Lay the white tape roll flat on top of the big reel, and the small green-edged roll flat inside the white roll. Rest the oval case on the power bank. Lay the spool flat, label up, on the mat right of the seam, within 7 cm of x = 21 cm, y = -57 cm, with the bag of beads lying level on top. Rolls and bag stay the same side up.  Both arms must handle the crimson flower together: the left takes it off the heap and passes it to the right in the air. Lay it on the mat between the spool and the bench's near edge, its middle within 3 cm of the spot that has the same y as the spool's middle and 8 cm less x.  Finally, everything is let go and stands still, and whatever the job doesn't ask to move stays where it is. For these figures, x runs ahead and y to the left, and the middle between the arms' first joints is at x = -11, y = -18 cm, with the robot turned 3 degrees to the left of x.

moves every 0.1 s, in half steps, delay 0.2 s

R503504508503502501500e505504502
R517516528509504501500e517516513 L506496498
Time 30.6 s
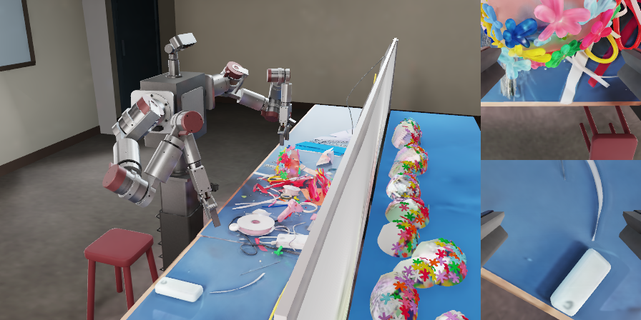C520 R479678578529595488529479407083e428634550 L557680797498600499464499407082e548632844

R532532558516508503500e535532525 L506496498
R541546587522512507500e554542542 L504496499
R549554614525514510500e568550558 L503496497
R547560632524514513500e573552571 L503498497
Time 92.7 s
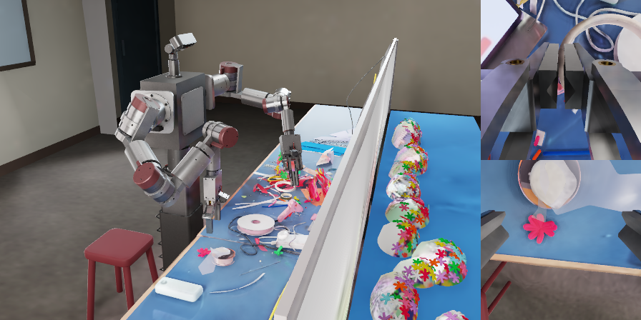C520 R476690595500600500477500403082e443636555 L544690665507585448401499486004e547614777

L392544438497512497497e441512439
L452518475499506498497e474506476
L490504495
hold
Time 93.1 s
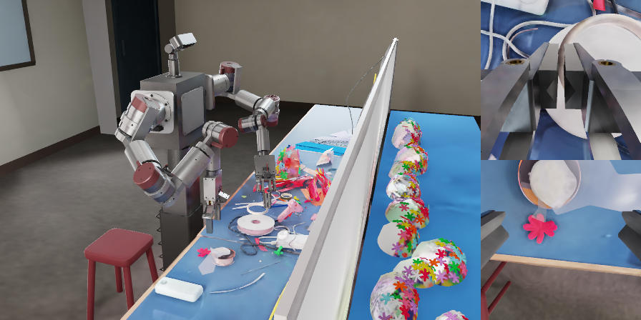C520 R476690595500600500477500403082e443636555 L526698654505584447400500492004e537617764

hold
hold
L499512498
L500524500
L498530501
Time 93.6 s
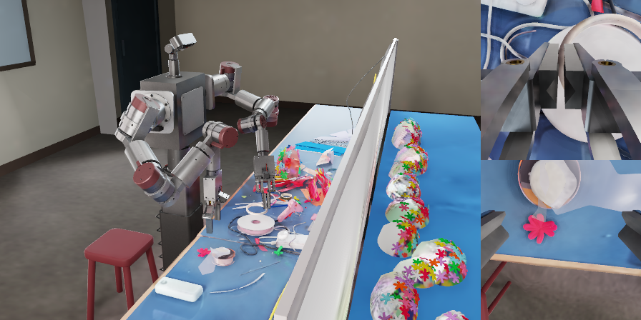C520 R476690595500600500477500403082e443636555 L527699654505584447400501491004e536618764

L498530501
L498528501
L498528501
L498530501
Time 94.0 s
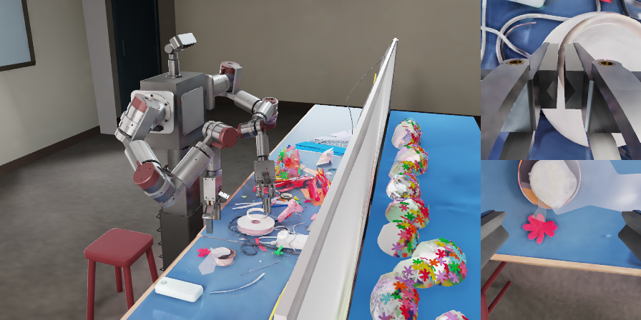C520 R476690595500600500477500403082e443636555 L527705654505584447400501491004e535620764

L498522501
L498516501
L498514501
L498510501500502500515e502494499
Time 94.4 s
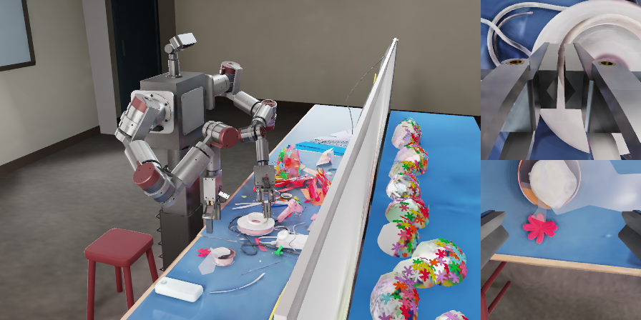C520 R476690595500600500477500403082e443636555 L527709654505585447400500490004e534622763

L500502500500502500515e504490499
L500502500500500500511
hold
hold
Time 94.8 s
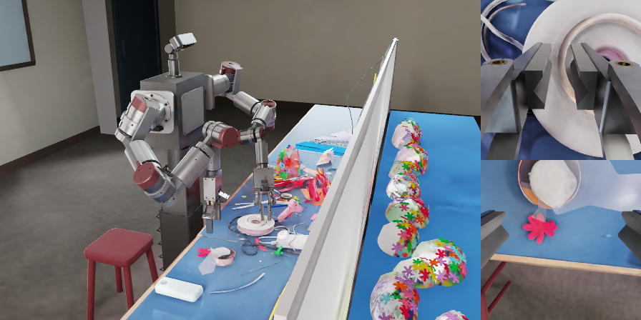C520 R476690595500600500477500403082e443636555 L526711654505585447400500492016e534622763

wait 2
L500452500
L500406500
L517398528498500501540
L533408560500498500540
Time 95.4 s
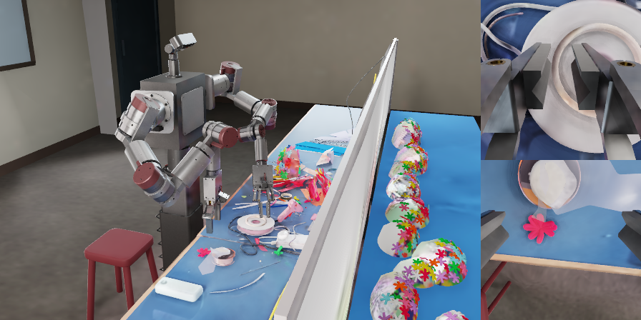C520 R476690595500600500477500403082e443636555 L525702654504585447400500492016e537618765

L546414573499496498530
L539414571499496498512
L530450542
L514486510
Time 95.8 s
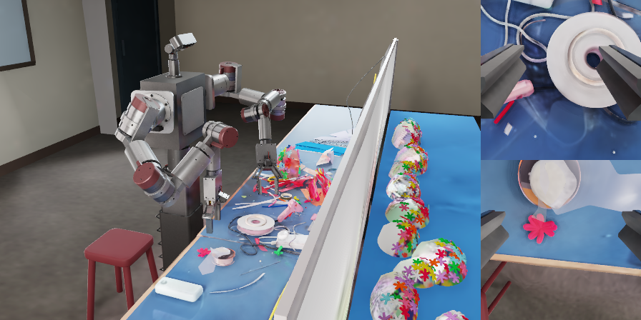C520 R476690595500600500477500403082e443636555 L532682668505584446400500490059e547609774

hold
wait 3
L505508509499500503500e507512512
L523528534498498505500e519538546
L548554572497496510500e530570591
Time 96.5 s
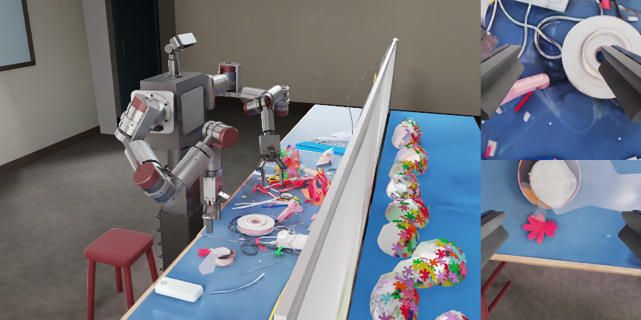C520 R476690595500600500477500403082e443636555 L533682670505584446401499490059e551611783

L567576612497494510500e530592634
L582592647497488510500e517596668
L583594672500486504500e495584683
L577588685505486496500e476562682
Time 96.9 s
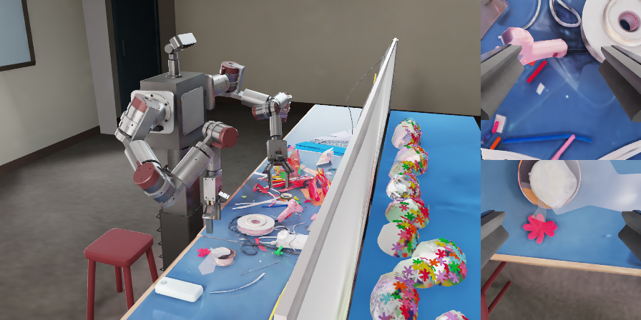C520 R476690595500600500477500403082e443636555 L545694689502583444401494487059e554623802

L565572681508488493500e465536664
L545552650508492493500e464514628
L526530599506494493500e475502582
L509514541e488500532
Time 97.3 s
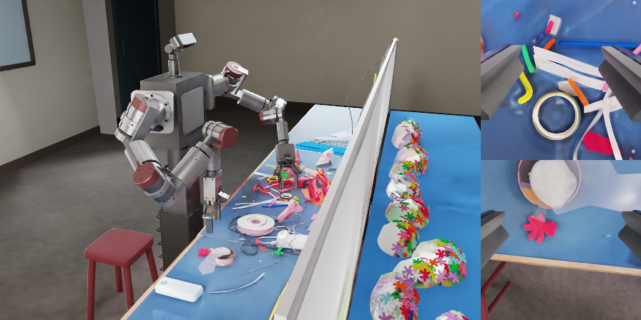C520 R476690595500600500477500403082e443636555 L558708723510584447402499480059e550633832

L502506510
hold
hold
hold
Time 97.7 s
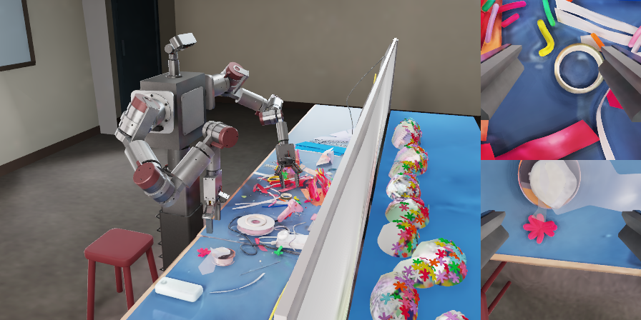C520 R476690595500600500477500403082e443636555 L559710730511585448402500479059e548634839

L505516496e499504496
L509548490e494518489
L507554491e491522488
L501530497e496512495
L500508500
hold
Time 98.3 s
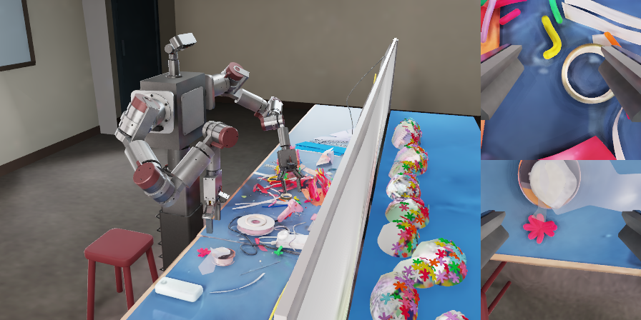C520 R476690595500600500477500403082e443636555 L561717728512585448402501478059e547635838

hold
hold
L499502498500500500460
L499504498501502502460
L498504501499502503471
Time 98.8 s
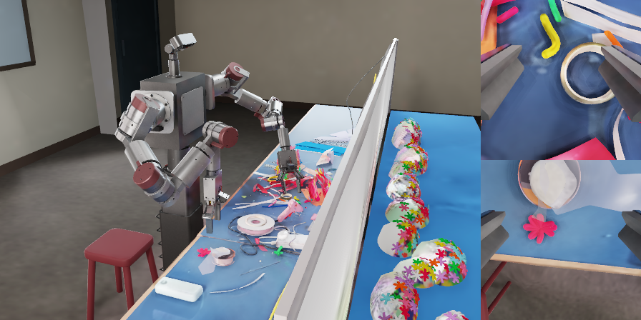C520 R476690595500600500477500403082e443636555 L561717728512585448402501478048e547636838

L500504500498500501490
L500506500
L500506500
L500506500
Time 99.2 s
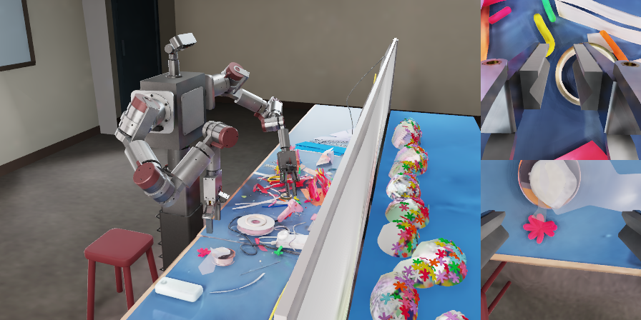C520 R476690595500600500477500403082e443636555 L561719727511584447402499480019e547636838

L500506500
L500504500
L500504500
L500506500
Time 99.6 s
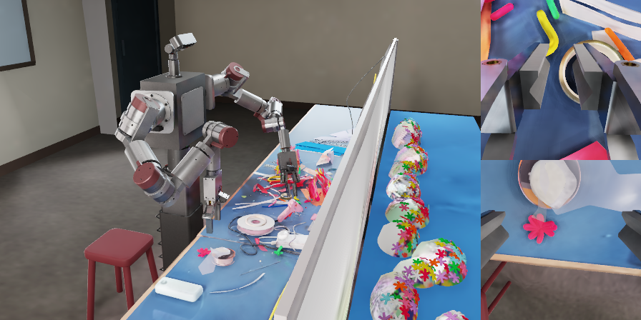C520 R476690595500600500477500403082e443636555 L561719727511584447402500479019e547636838

L498506501
L500500500
hold
hold
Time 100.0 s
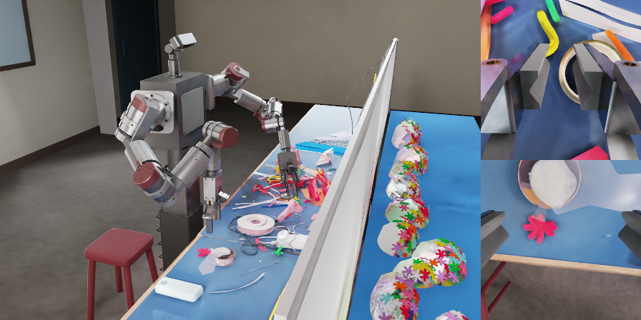C520 R476690595500600500477500403082e443636555 L561719727511584446402500480019e546636838

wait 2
L500500500
L500498500500500500481
L500500500500500500481
L500500500500500500491
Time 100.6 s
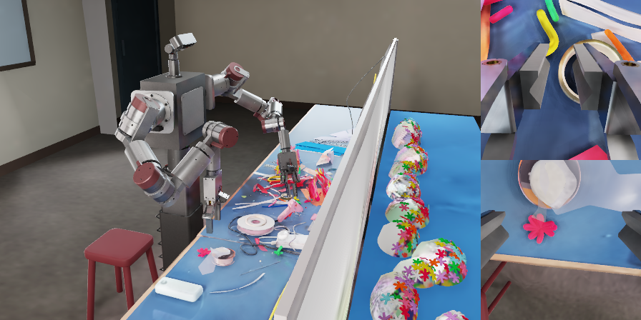C520 R476690595500600500477500403082e443636555 L561719726511584446402499480009e546636838

hold
hold
hold
L500454500
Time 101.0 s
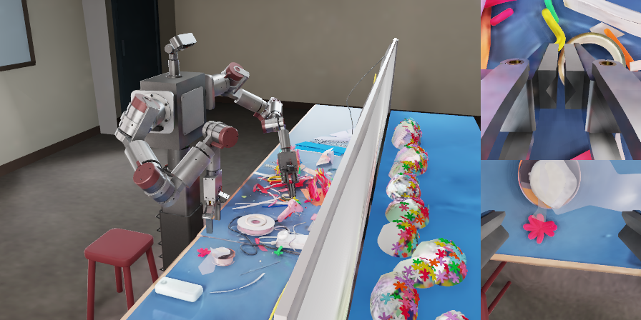C520 R476690595500600500477500403082e443636555 L561719726511584446402500480004e547636838

L500406500
L490398467499504498496
L477408438499506498496
L467410423497508499496
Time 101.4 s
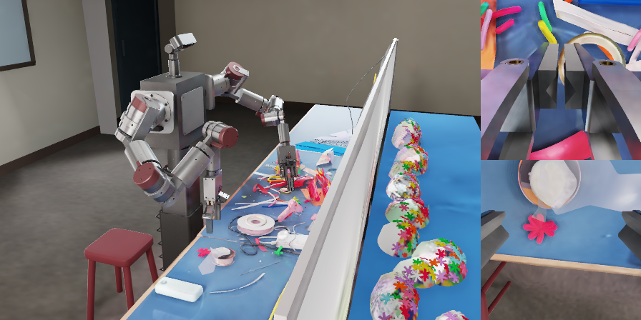C520 R476690595500600500477500403082e443636555 L559705724509585448402499481004e551631833

L467410423497510499496
L479444450497508499496
L495478481
hold
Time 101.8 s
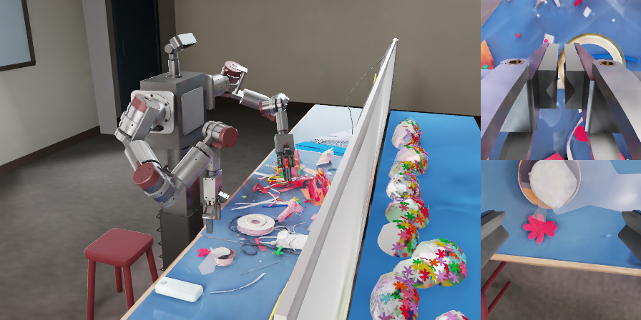C520 R476690595500600500477500403082e443636555 L553690711507584446401500487004e554627824

hold
L493502488501500502496e501498487
L473512457500502506496e503498456
L447522419500504511496e504494419
L424528385500506513496e499484383
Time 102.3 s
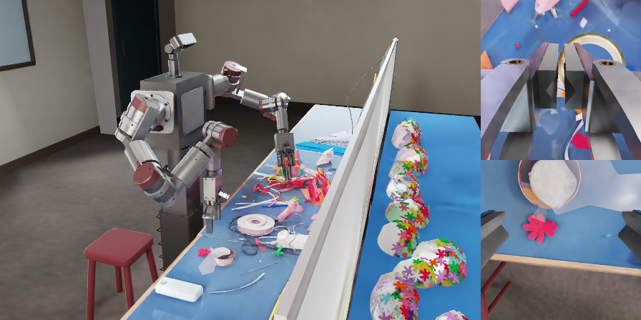C520 R476690595500600500477500403082e443636555 L550694707504585447401497487004e555626814

L410528367502508510496e488474357
L406526360504508505496e472462344
L411518364502506499496e456454346
L420508365500506494496e441448353
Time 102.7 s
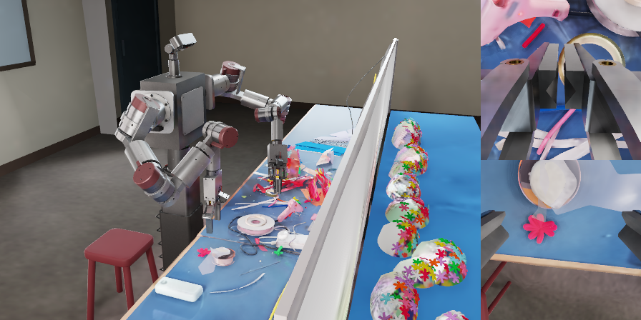C520 R476690595500600500477500403082e443636555 L534701681497586450401490489004e551620789

L437498381498506488496e432448374
L450490395495504487496e430452396
L466484419495502487496e441464426
L478486451497502491496e461478459
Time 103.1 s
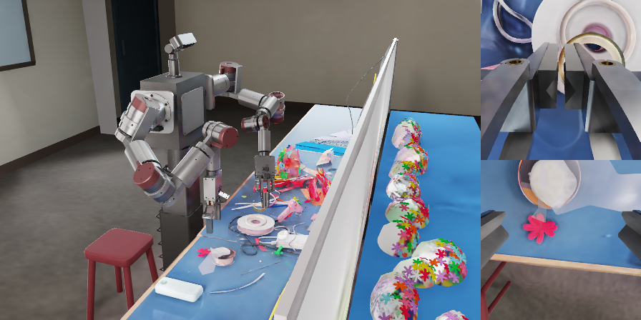C520 R476690595500600500477500403082e443636555 L524702660502586449400496491004e542613768

L486492480e486490484
L496498495
hold
hold
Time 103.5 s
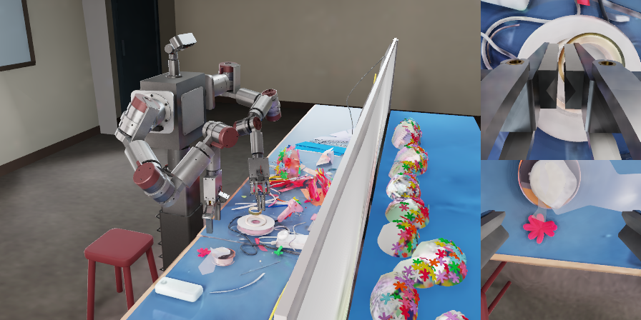C520 R476690595500600500477500403082e443636555 L521700654505585447400501492004e535609760

hold
L497510499
L500524500
L498528501
L498530501
L497530499498500501496
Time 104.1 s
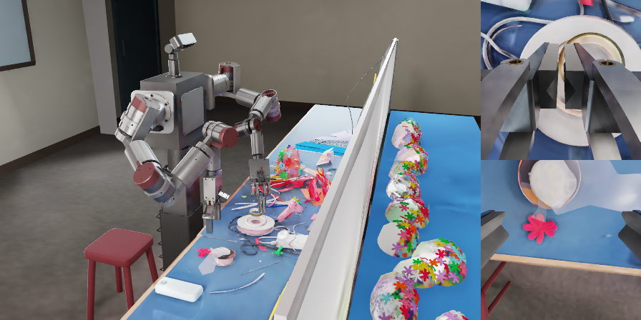C520 R476690595500600500477500403082e443636555 L522704653506585447400501491004e535611760

L498522501
L498522501
L500526500
L500518500
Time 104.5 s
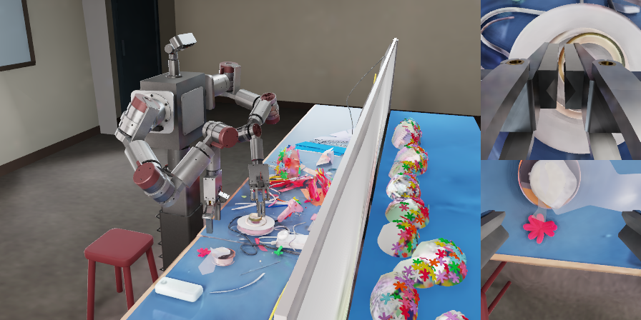C520 R476690595500600500477500403082e443636555 L521709653505584446400501491004e534615760

L498506501501500502514
L498500501501500502508
L500500500500500500505
L500500500
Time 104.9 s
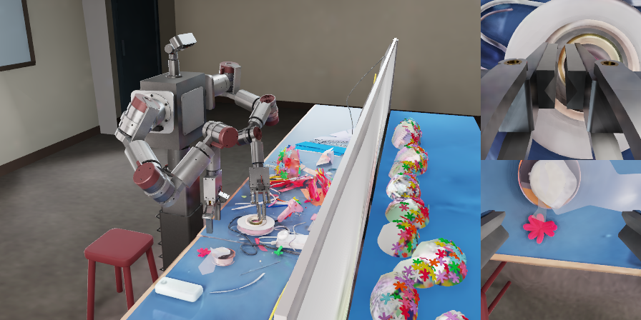C520 R476690595500600500477500403082e443636555 L521711654505584447400500491012e533616760

hold
hold
L500460500
L500420500
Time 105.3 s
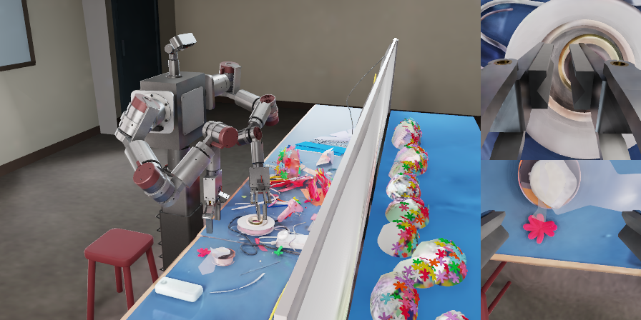C520 R476690595500600500477500403082e443636555 L521710653505584446400500491012e534614761

L515406524499500498540
L528412554499500498540
L539414565499500498540
L539412565498498501539
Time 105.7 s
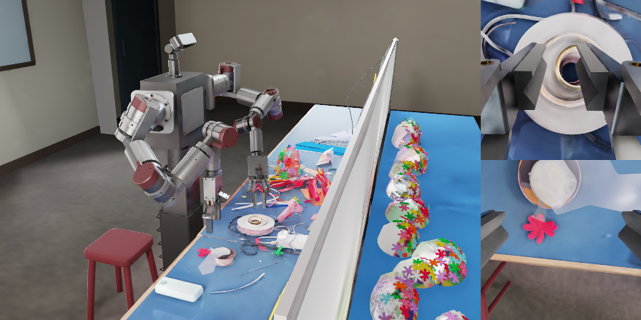C520 R476690595500600500477500403082e443636555 L521692661503585447400499493049e541605766

L526448535498498501527
L512484508499500498513
L504496500
hold
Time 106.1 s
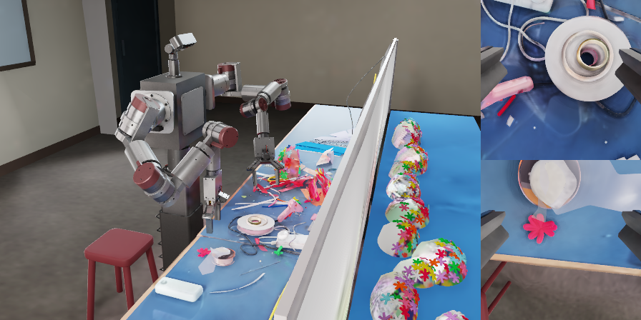C520 R476690595500600500477500403082e443636555 L527682666504584445400500491081e548599774

hold
hold
hold
hold
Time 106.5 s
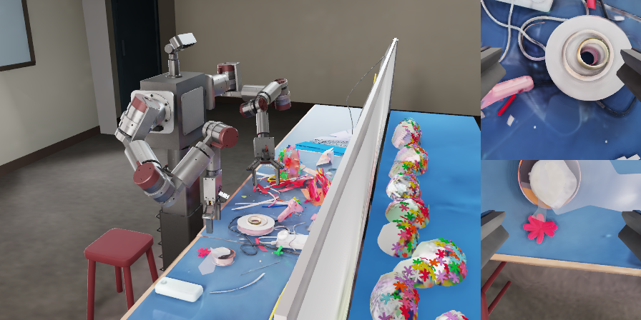C520 R476690595500600500477500403082e443636555 L527682667504584446400500492081e548599774

hold
hold
hold
hold
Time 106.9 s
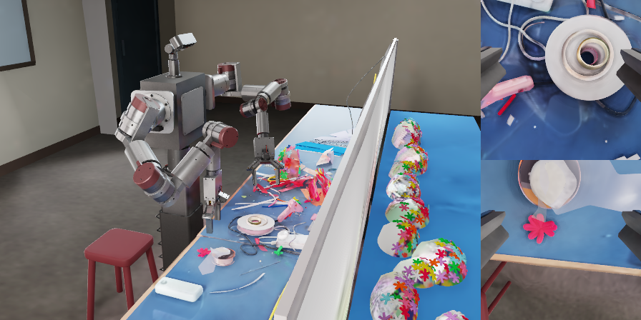C520 R476690595500600500477500403082e443636555 L527682667504584446400500492081e548599774

hold
hold
hold
hold
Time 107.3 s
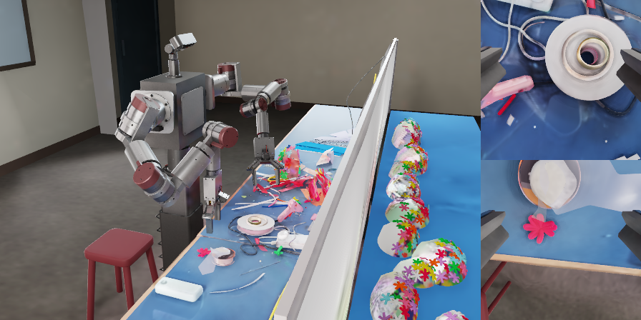C520 R476690595500600500477500403082e443636555 L527682667504584446400500492081e548599774

hold
